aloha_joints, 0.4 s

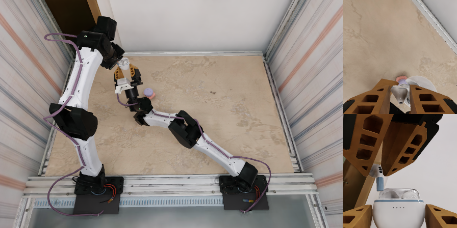R joints 55 169 134 80 30 -49, 452 197 236, 76 22 61, 3 -95 30, 49. L joints -12 112 126 -75 -9 -58, 453 234 277, 51 6 -86, 64 -69 33, 15. Camera -174 0 939, 49 0 -87, -1 -100 0
[-0.211, 1.951, 2.208, -1.315, -0.157, -1.014, 0.16, 0.963, 2.946, 2.336, 1.389, 0.527, -0.859, 0.53]

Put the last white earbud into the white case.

[-0.206, 1.936, 2.169, -1.271, -0.163, -1.003, 0.11, 0.970, 2.986, 2.354, 1.354, 0.493, -0.858, 0.08]
